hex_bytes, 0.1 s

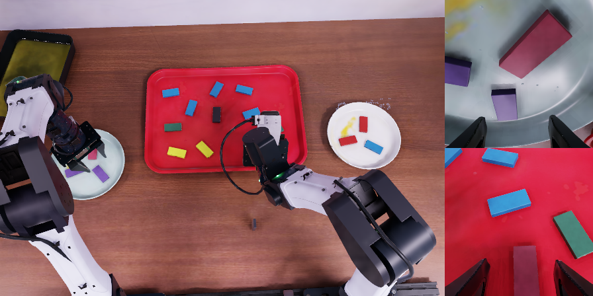R 95 865 369, -5 65 76, 100 3 4, 45. L -307 858 301, 25 95 -20, 74 -5 67, 46. Camera 902, 0 93 36, 100 0 0

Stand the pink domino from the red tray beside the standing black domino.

7FD8007FD800800800856800800800800800800859
